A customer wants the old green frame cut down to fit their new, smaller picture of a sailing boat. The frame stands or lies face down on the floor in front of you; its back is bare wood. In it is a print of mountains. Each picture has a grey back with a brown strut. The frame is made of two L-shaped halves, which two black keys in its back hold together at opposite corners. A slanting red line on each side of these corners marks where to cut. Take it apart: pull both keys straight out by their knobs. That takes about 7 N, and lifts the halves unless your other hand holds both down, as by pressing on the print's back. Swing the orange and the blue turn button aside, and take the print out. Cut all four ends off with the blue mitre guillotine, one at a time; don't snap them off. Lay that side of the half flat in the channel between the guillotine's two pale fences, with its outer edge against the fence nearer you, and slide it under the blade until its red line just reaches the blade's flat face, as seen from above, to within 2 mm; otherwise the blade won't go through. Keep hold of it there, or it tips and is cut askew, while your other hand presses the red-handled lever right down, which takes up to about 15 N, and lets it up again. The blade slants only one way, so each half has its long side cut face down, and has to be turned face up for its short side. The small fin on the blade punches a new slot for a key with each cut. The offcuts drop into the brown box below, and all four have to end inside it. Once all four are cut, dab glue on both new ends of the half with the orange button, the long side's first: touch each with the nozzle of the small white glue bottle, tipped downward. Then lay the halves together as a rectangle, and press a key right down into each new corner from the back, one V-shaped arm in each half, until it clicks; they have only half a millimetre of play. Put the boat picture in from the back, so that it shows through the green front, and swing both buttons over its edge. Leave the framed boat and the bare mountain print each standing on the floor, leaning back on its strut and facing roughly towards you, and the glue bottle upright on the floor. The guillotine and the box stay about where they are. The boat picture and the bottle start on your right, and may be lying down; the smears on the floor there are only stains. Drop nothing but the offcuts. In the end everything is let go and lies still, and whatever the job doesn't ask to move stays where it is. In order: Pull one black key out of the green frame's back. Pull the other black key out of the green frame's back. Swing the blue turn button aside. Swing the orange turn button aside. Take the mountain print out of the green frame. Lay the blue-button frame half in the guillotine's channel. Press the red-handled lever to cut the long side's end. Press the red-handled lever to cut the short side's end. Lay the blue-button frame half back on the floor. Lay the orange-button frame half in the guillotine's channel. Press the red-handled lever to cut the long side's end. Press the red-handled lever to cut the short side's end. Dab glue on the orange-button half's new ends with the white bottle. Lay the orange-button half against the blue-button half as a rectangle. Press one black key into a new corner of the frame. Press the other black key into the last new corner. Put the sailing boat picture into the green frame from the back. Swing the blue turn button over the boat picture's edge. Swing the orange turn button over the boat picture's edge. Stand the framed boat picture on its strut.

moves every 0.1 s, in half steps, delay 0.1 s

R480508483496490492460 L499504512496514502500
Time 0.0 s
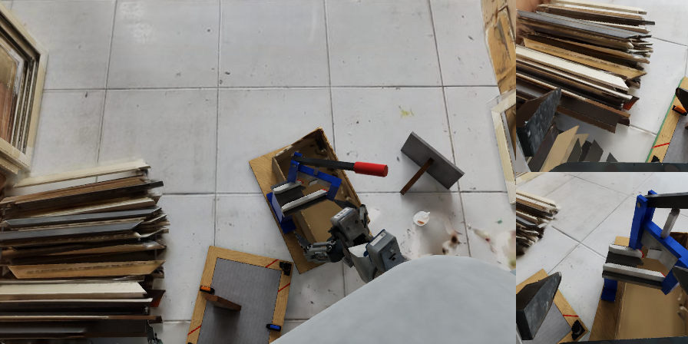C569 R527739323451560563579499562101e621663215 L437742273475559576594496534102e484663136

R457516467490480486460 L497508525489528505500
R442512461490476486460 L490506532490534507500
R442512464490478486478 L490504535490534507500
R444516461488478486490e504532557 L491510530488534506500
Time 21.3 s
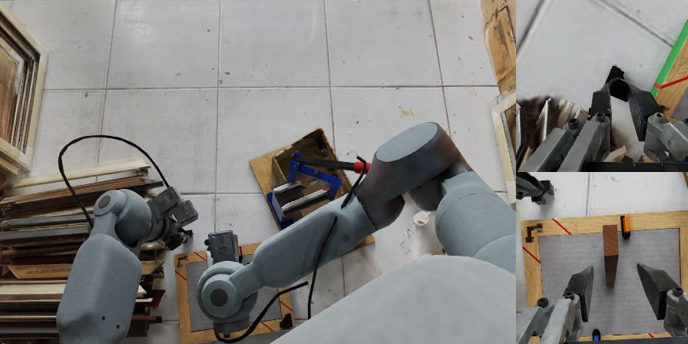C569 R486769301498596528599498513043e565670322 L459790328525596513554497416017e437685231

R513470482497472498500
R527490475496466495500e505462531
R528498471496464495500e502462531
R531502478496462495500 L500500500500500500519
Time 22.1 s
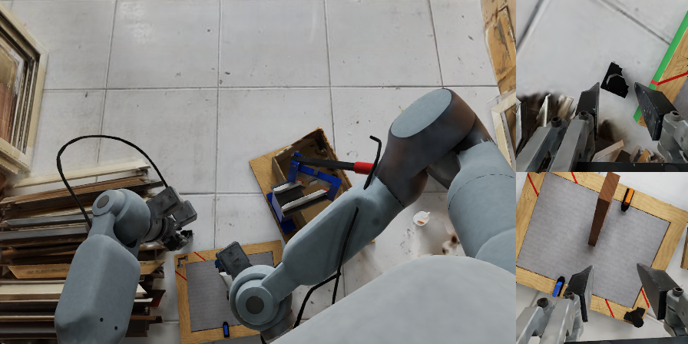C569 R497767291493598519581494559043e569661329 L459786326525596512555496416035e435685229

R526506484497464493500 L522450462494512488466
R527506482495464494500 L523474447490514486476
R525506488496466495500 L529490445490514483495
R527506490496466495500 L527504441490512483500
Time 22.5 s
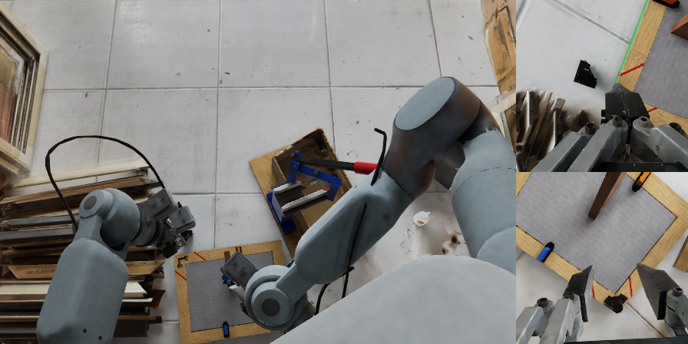C569 R502769288493599514562493578043e570656332 L463780317535594503546486412000e430684225

R526504487496464495500 L527510438490512483500
R525502488497464493500 L528514439493506485500e484498471
R524502487497464493500 L527516438498502489500e483498458
R523502489496464495500 L528514436505498496500
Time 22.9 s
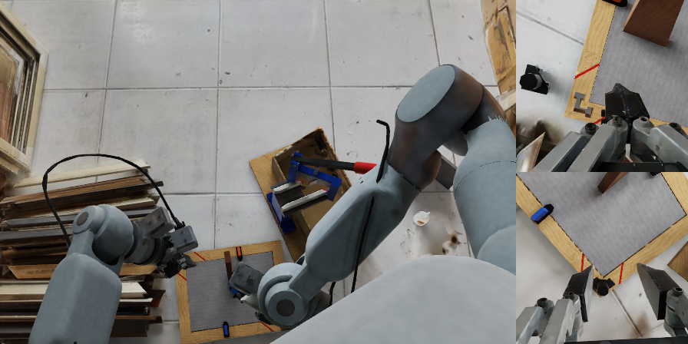C569 R508770285494599510539493592043e569652335 L468783304544590498540478411000e428684218

R524502487495464494500 L534508441510494500500
R525502488496466495500 L539502442514488505500
R520502489498470496500 L533498450516486509500
R514500490498480496500 L530494465511492505500
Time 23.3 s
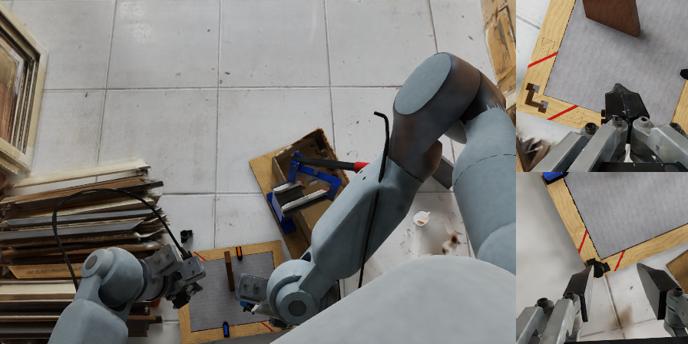C569 R514771282496600505516495599043e567648337 L472785293539592509548488413000e428685202

R510500493498482496500e465476512 L527502480509494504500
R510500493498480496500e455470512 L518510488510492507500
R510500497500482497500 L521514481507494505500
R510502497498486499500 L518510488505496503500e530512468
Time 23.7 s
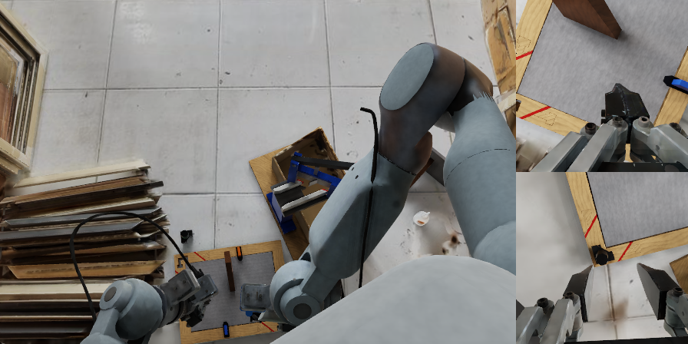C569 R516771281498600504503496600043e561644338 L477787289535592516552495415000e431686192

R505500496498490499500e464476506 L509506494505496503500e529512476
R505502496500488497500e452474505 L512500496
R504506498500484497500 L503496502
R510510497500484497500 L501496506
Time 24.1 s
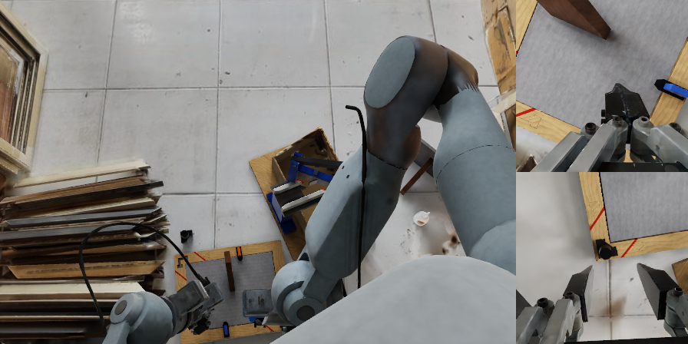C569 R518772279500600502494498600043e555640339 L478789287533593518554497416000e434687189

R508508499498484499500e463482501 L499496504
R507506497498488499500e458480500 L499496504
R501504506503494500500 L501496506e514506498
R499502504 L502496504e514506498
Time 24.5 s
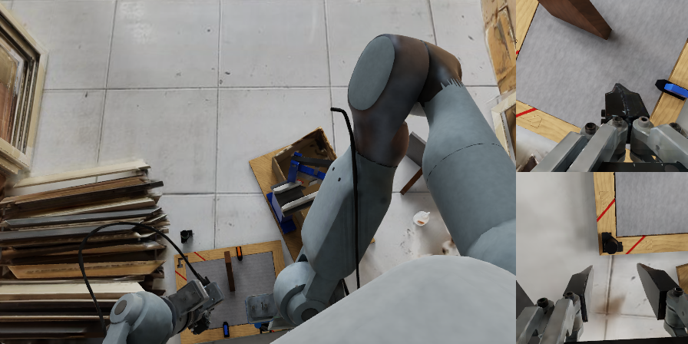C569 R519773278501600501486499599043e550638339 L477789288533593518554498416000e435687188

L506496502
L502496501
L502496504
L502496504
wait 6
R497516498500500500487 L500506503
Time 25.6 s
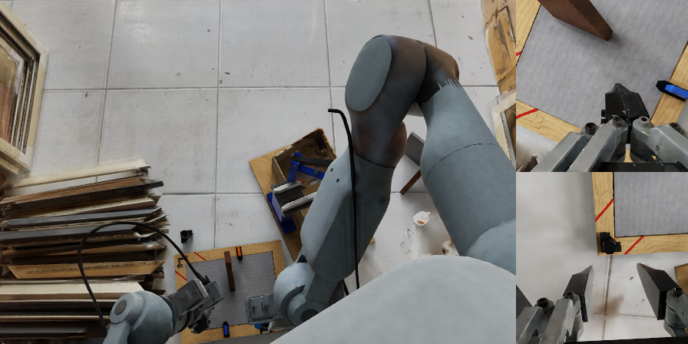C569 R519773279501600502486499599043e549639339 L478788288533592518554497416000e436688188

R495534497500500500487 L502512504
R495540494498500499491 L500516503
R498534496 L500516500
R497528498 L498514499
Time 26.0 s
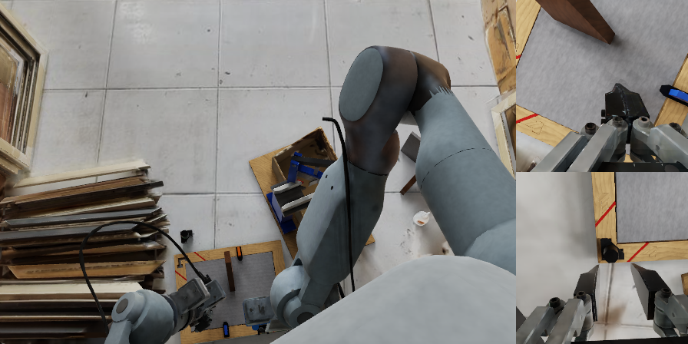C569 R518779278501600501486499599031e547642337 L478790289534592519554497416000e437688189

R499516494 L498510499
R499514494 L498506499e516508499
R499514494 L498504499e518508498
R499516494 L502504494
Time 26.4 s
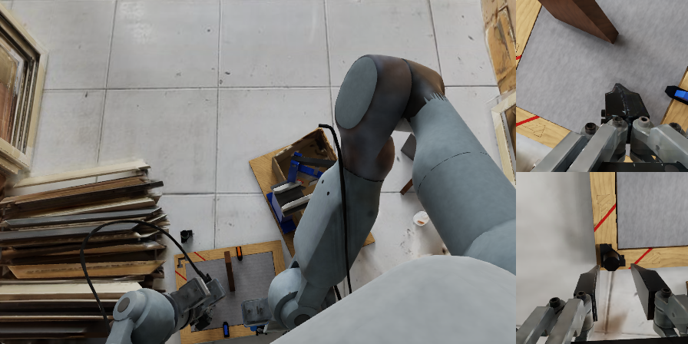C569 R517782278501600502486499599031e546645336 L478791290533592519554498416000e439689189

R499516494 L499506494
R499516494 L499506494
R501514496 L499506494
R502508497500500500469 L499504494
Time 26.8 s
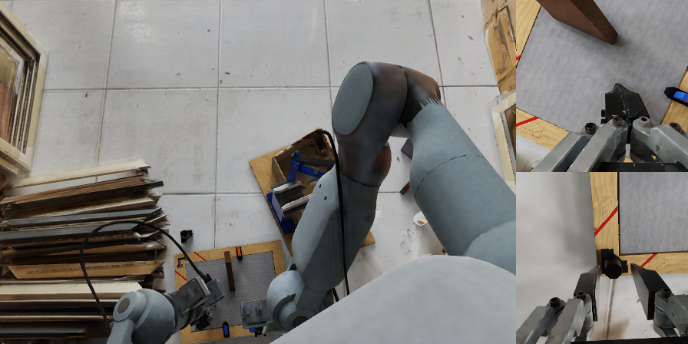C569 R517785278501600501486499599031e546646335 L478791290534592519554498416000e440689189

R502504497500500500469 L499504494e511504498
R501502496499500502480 L499504494e511504498
R501500496499500502486 L501502496
R501500496500500500486 L501502496
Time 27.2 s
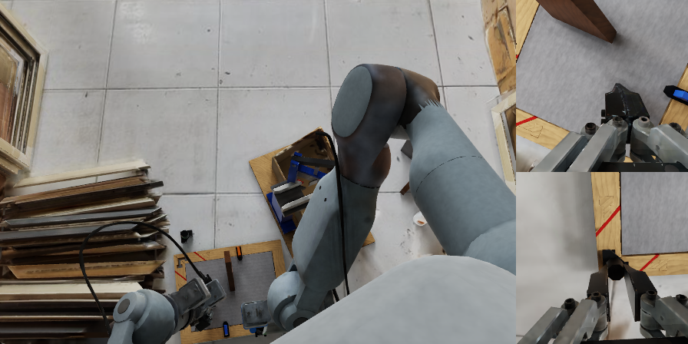C569 R517786278500600502486498599016e546647335 L478791289533592519554498416000e441690189

R500500497498500499486 L500502497
L500502497
L500502497
hold
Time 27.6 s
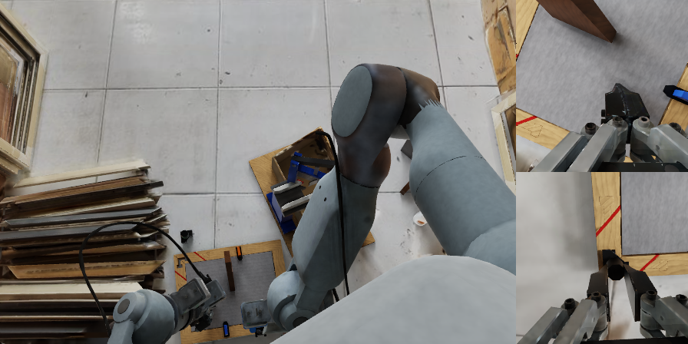C569 R517786278501600501486499599016e546647335 L478791289533592519554498416000e441690188

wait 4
R500494497
R501488498
R501472498
R500458503
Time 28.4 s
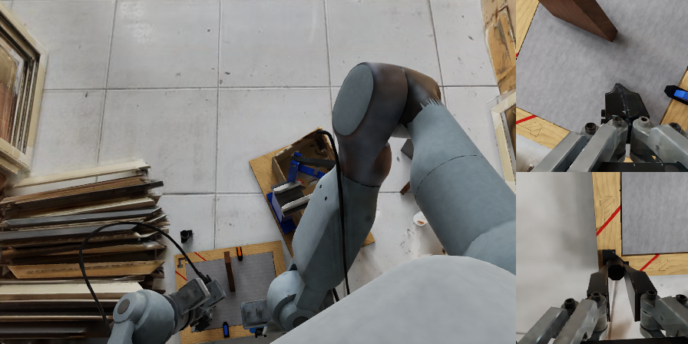C569 R517784278501600501487499599016e547645336 L478791289534592519554498416000e441690188

R507460505 L500504497
R514470515 L500504497
R530488534
R542500544
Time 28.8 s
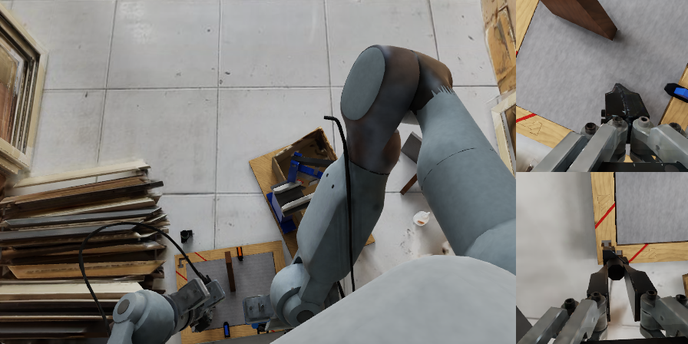C569 R519778280500600500486500599016e550640338 L478791289533592519554497416000e441690188

R544508548
R536510543
R524508532
R519514525e494492501
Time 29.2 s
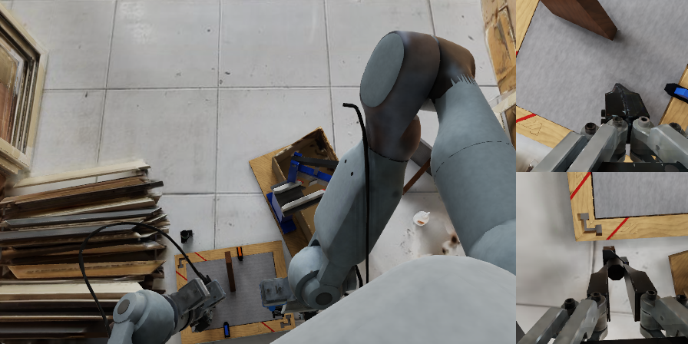C569 R526779287501600500486500599016e554637340 L478791289533592519554497416000e441690188

R515518520e490496500
R515518520
R512514518
R507508510
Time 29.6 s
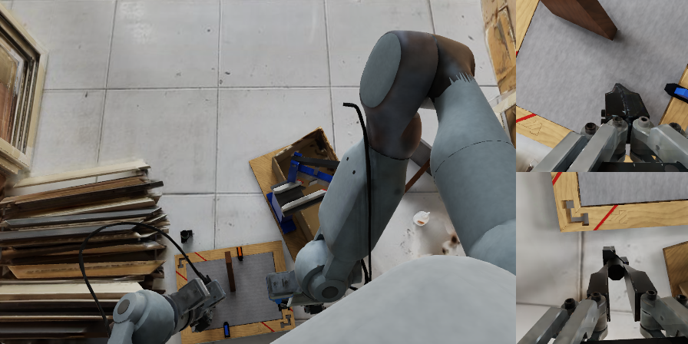C569 R528782290501600500486500599016e554637340 L478791289533592519554497416000e441690188

R508510506
R505514503
R505518503
R503516502
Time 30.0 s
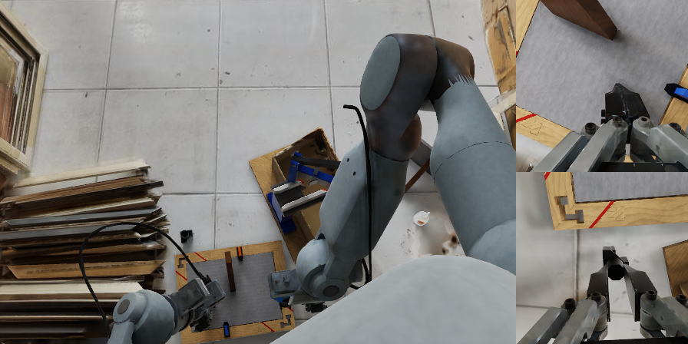C569 R529785290501600500487500599016e554638340 L478791289533592519554498416000e441690188

R503510502
R503504502
hold
hold
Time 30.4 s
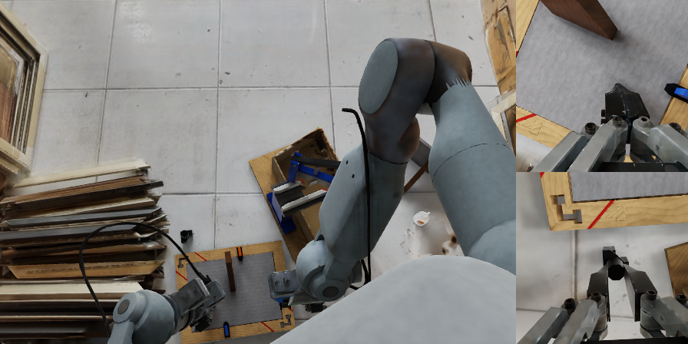C569 R529786290501600501487500599016e554639340 L478791289533592519554498416000e441690188

hold
R502502501502500501521
R502502501502500501521
R502500501500500500517
R502500501501500498505
hold
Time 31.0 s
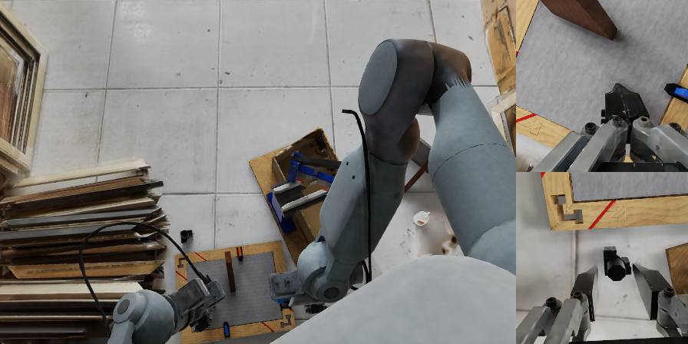C569 R529786290501600501487499599035e554639339 L478791289533592519554498416000e441690188

hold
hold
R499474502 L493476495
R499448502 L485452490
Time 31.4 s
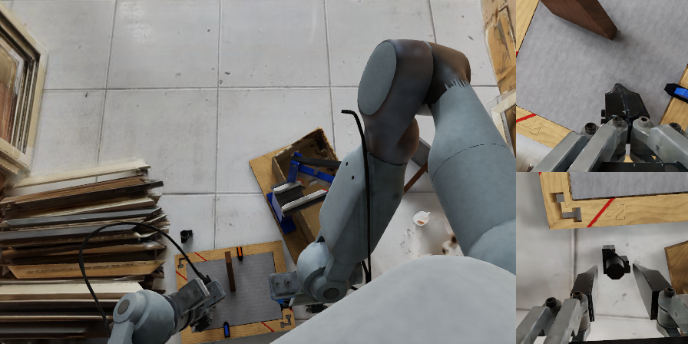C569 R530785290501600501486499599035e554637340 L478790288533593518554497416000e440689186

R485448511497486505487 L489438477507492497534
R473460518491474509487 L498434469513480495534
R485478521497482505491 L506458470509484494528e529486425
R480492528497480505500 L512478472509482494510e548492429
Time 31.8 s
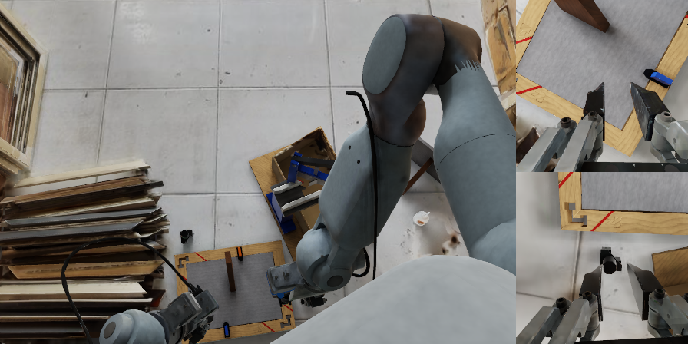C569 R526777293497600498475501597023e553629342 L476781282533591525561500421032e441685174

R470498528493470507500 L513486468510472493500
R459500547494468508500 L521494449504466491500
R461502548494468508500 L524494456501466491500
R460504550494468508500 L525502464503468490500
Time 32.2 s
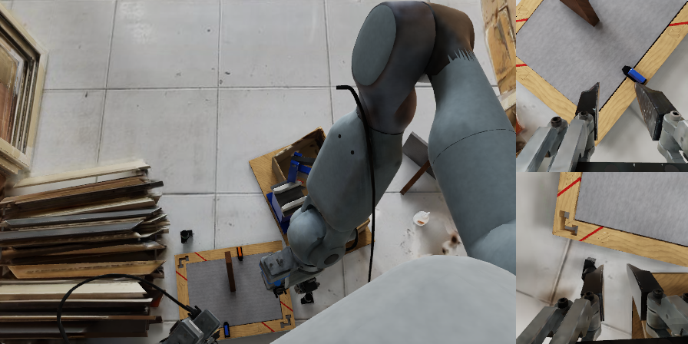C569 R519777297493599490453506588023e549624342 L479780274530588537577500436034e453682160

R461504551496470509500e493488500 L523510467503470490500e586486451
R460502550496468509500e502492501 L511506481502482494500e564492472
R459500544493470510500 L502502494
R456498545493470510500 L492496504
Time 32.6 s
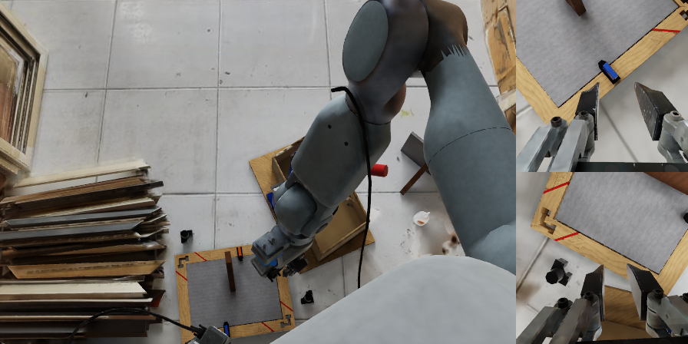C569 R511777305490598482434507574023e545622342 L482781270529586541585497447034e464680153

R459498547496468509500 L497496505
R462498547496468509500e498504499 L496498502
R462496547496468509500e507510500 L498498503e519504501
R457494543494472508500 L498496503e523504502
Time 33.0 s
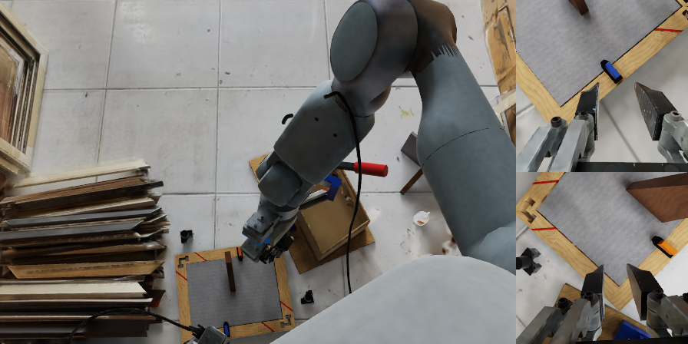C569 R504777312489596474417505555023e542621341 L482781270529586542585497447034e465681153

R458494539494472508500 L498496503
R469496527498482506500e503512500 L496498502
R478498521499484504500e513516502 L498496503
R478496514495482507500 L498496503
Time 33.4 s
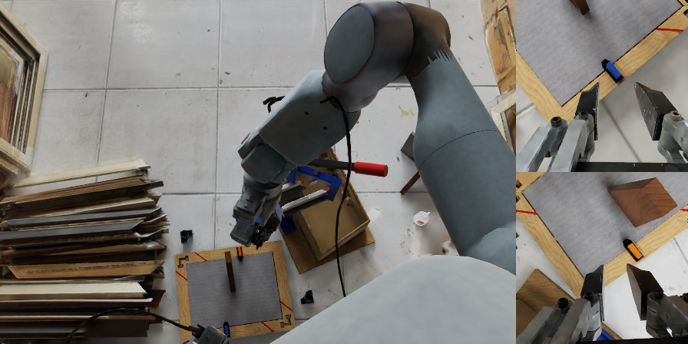C569 R498776317490595469409504541023e541623341 L482781270529586542585497447034e468681153

R473496520495484507500 L498498503e520504502
R481498516498488503500 L498498503e523504502
R485504511498490503500e508520499
R487506505498488503500e513526499
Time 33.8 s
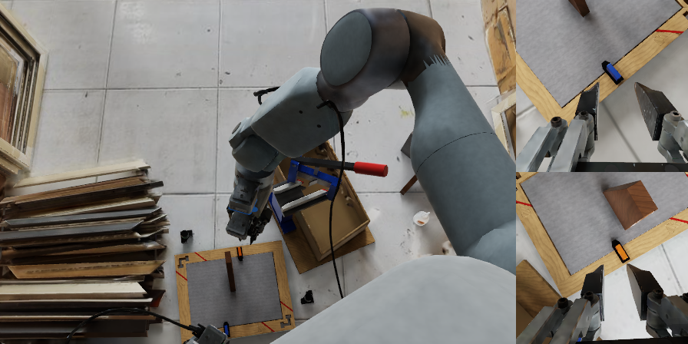C569 R494775320491593465405502530023e541626340 L482781270529586542585497447034e470681153

R485508507498490503500
R484506506498490503500
R485506507498490503500
R489506505499492502500e510520497 Le516502502
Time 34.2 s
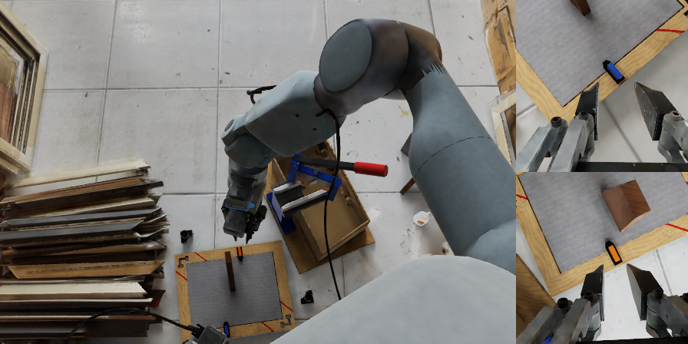C569 R491777321491592463403500523023e541630339 L482781270529586542585497447034e471681153

R494504505e514516500 Le516502502
R494500501
hold
R502500504
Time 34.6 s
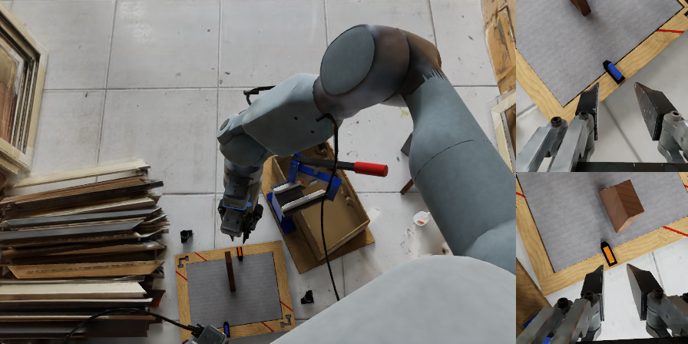C569 R490777321492592463402500522023e542632339 L482781270529586542585497447034e472681154

R502500504
hold
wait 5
R501512496 L506516509
R500524490 L511532515
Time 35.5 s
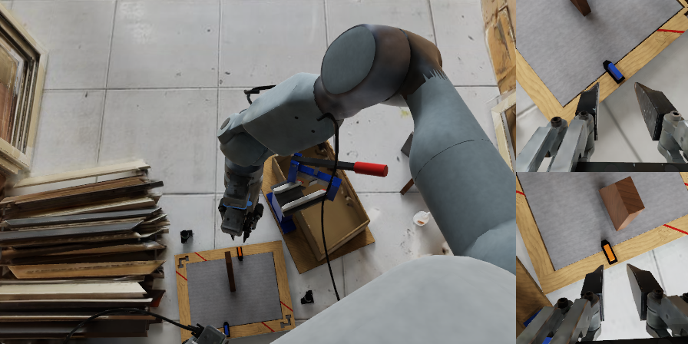C569 R491778321492592463402500522023e542633339 L482782271529586542585497447034e472682154

R498520489 L510526514
R499516492e512522496 L506522512
R499516494e517524497 L507522515
R499516492 L508524513
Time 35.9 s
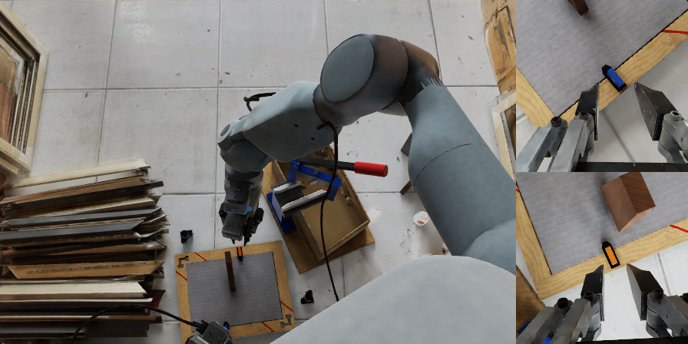C569 R491782319492592463402500521023e543637338 L484787273529586542585497447034e474684157

R497514493 L507520510
R497508498 L503512507
R496508495 L501504506500500500474e487502505
R496510495e512518496 L499500504500500500474e484502501
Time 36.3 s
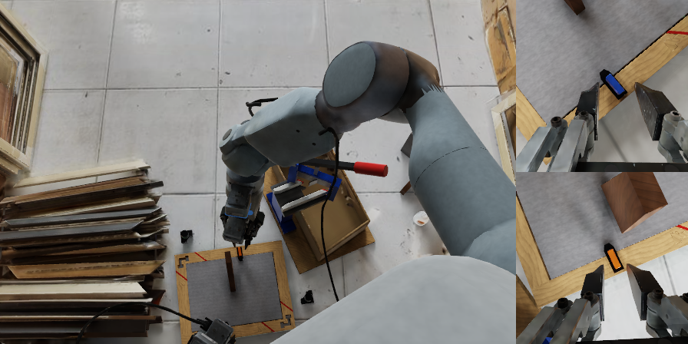C569 R491784319492592463402500522023e544640337 L485789274529586542585497448027e474685159

R496514492e515524496 L498500503500502500482
R496514492
R498510496
R498506499502500501485 L500500503502512501500
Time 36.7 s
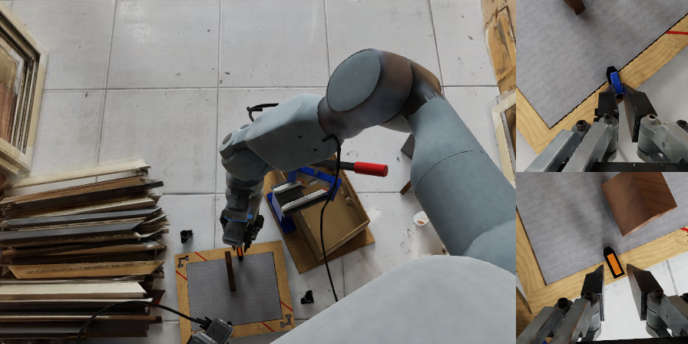C569 R491787318492592463402500522023e545643336 L485789274529586541585497447009e470686160

R496502499500498503485 L500500503502524501500
R498500496500512500490 L499500502499530502500
R498500499501528498500e543508506 L499500502499530502500
R497500498503534500500e551510507 L499500504500530500500
